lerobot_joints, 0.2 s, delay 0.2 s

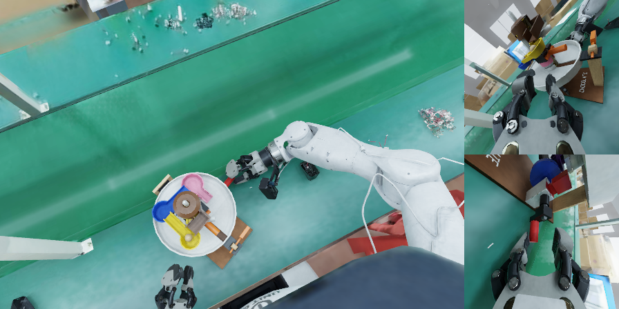R joints -32 -51 1 -56 -110 0 -59, 415 -93 45, 0 94 -34, 51 29 81, 47. L joints -69 22 143 -131 106 48 5, 228 129 206, 84 -54 -4, -46 -66 -59, 20. Camera 216 4 910, 29 -14 -95, -44 -90 0
{"right_j1.pos": -31.6, "right_j2.pos": -50.8, "right_j3.pos": 1.0, "right_j4.pos": -56.4, "right_j5.pos": -110.1, "right_j6.pos": -0.2, "right_j7.pos": -59.1, "right_grip.pos": 39, "left_j1.pos": -69.5, "left_j2.pos": 22.4, "left_j3.pos": 143.4, "left_j4.pos": -130.9, "left_j5.pos": 105.9, "left_j6.pos": 48.2, "left_j7.pos": 4.8, "left_grip.pos": 16}

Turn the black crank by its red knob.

{"right_j1.pos": -31.1, "right_j2.pos": -53.3, "right_j3.pos": 0.9, "right_j4.pos": -52.8, "right_j5.pos": -110.3, "right_j6.pos": -0.2, "right_j7.pos": -60.4, "right_grip.pos": 39, "left_j1.pos": -69.5, "left_j2.pos": 22.4, "left_j3.pos": 143.4, "left_j4.pos": -130.9, "left_j5.pos": 105.9, "left_j6.pos": 48.2, "left_j7.pos": 4.8, "left_grip.pos": 16}
